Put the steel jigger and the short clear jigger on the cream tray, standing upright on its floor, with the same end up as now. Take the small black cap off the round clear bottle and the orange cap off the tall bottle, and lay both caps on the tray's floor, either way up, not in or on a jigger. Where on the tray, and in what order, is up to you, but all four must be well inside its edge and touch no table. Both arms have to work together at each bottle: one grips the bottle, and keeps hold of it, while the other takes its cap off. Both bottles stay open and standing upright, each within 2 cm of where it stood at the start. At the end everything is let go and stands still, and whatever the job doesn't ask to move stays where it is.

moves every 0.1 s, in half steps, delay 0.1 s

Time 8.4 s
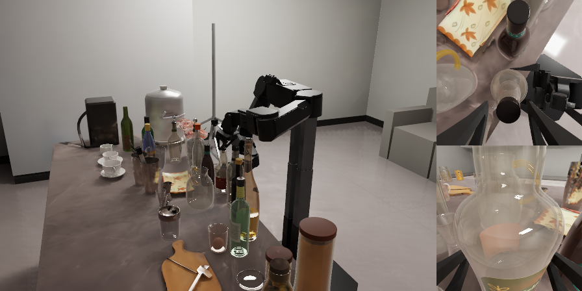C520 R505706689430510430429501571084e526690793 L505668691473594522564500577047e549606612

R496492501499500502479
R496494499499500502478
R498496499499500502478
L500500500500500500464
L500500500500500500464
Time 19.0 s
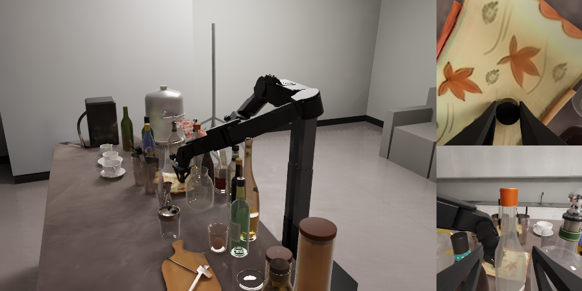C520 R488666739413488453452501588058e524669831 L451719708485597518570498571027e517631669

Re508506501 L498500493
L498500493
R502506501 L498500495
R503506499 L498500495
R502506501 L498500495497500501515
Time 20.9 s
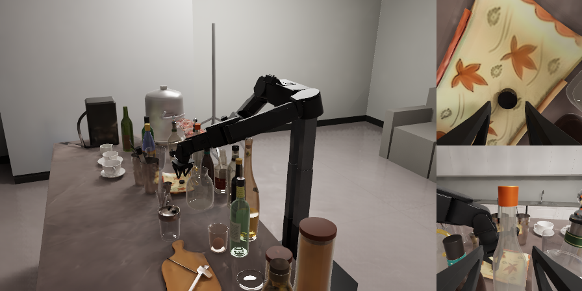C520 R483666737413489453452500588058e523669830 L451712707486598515572500569041e516627666

R456488475 L497422501499518502500
R461488479 L499420504499520502500
R465488481 L505420504500524500500
R466488481 L504416501499524502500
R478488485 L499442502501514503500
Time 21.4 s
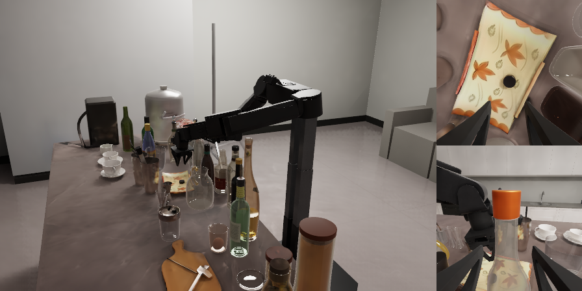C520 R474665732412489453453500588058e518669826 L452694707489598515584501554041e516616661

R484490490 L505444504502516501511
R488494491 L517438506503522499511
R484490490 L513420505501526503507e507462475
R490490492 L512410507502526505500e510458474
R494490493 L516418514502526505500
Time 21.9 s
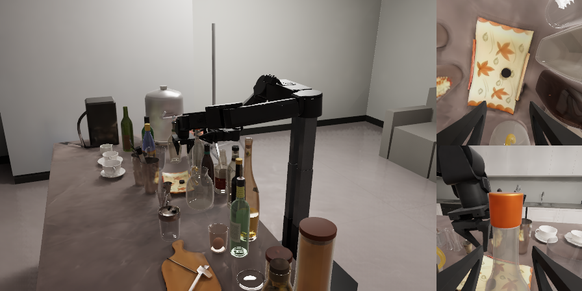C520 R471665731412489453453500588058e517669824 L454679708492598516593501538051e517607658

R498492495 L522426515501526504500
R496492494 L522422521504526506500
R496492494 L526422522505528504500
R498492495 L526426522505526504500
R499492497 L528430529505526504500
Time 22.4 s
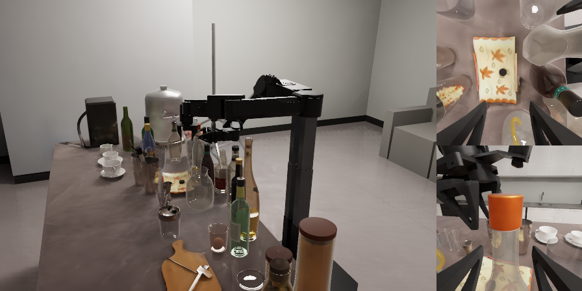C520 R470664730412488453453500588058e516668824 L460662711493598519599504515051e519597655

R499496497 L533432533506528502500
L529436532506526502500
R500498500498500499460 L528444540504526501500
R500500500500500500460 L527452544504526501500
R502498501500502500466 L527460548504526501500
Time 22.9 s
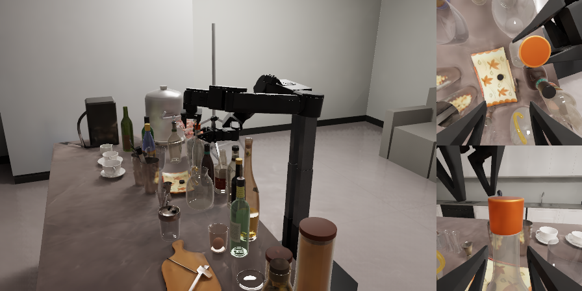C520 R470664730412488453453500588041e516668824 L467648718497597523600505492051e520590656

R502498501500500500471 L520470539504518501500
R503500497500498500471 L514480531502514501500
R500502500500500500471 L514484531500514500500
L513486535500514500500
L511486529502512501500
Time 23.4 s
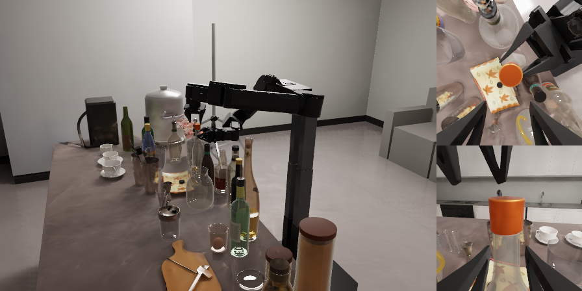C520 R470664730412489453453500588041e516668823 L471645725501597523597505477051e520587660

L505486521502508501500
L499486515e501484515
L499490519502506501500
L503494516497508501500
L502504513498506499500
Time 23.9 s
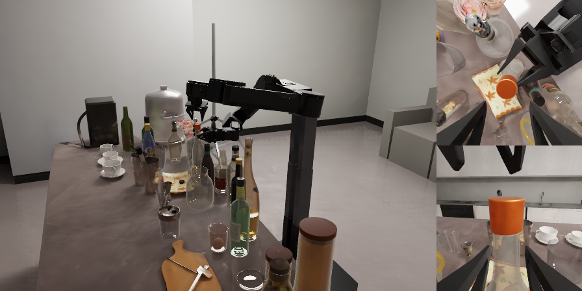C520 R470664730412488453453500588041e516668823 L473643729501597524596506471051e519585664

L499504508
L497502503
hold
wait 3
L497506501
L499512504
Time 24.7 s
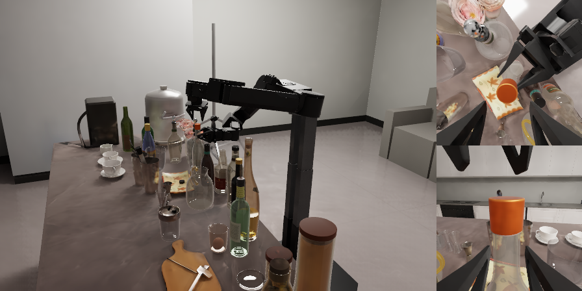C520 R470664730412488453453500588041e516668823 L473643730502597523595505469051e519586666

L500528506
L500542506
L502546511
L504542512
L504522512
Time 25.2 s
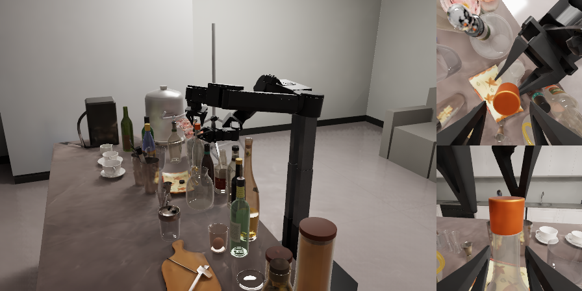C520 R470664730412488453453500588041e516668823 L472651730502598522595505469051e517590666

L503514510
L501510509
L503508510
L504504508
L502498507
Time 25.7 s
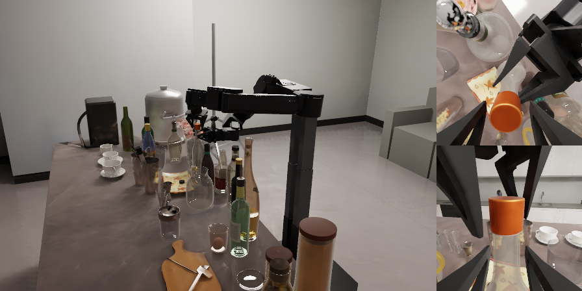C520 R470664730412488453453500588041e516668823 L473655731503598522595504469051e517594666

L502498507
L502498505502500501462
L502498505502500501462
L503500503502502501475
L499500502502500501484
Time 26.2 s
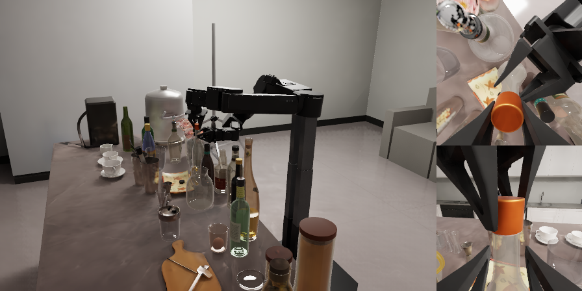C520 R470664730412488454453501588041e516668823 L472654731502597523595505470030e517594666

L500500500500500500484
L500500500500500500484
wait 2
L500492500500490500490
L500486500500480500490
L504488499501470498490
R503498497 L504488499500466500490
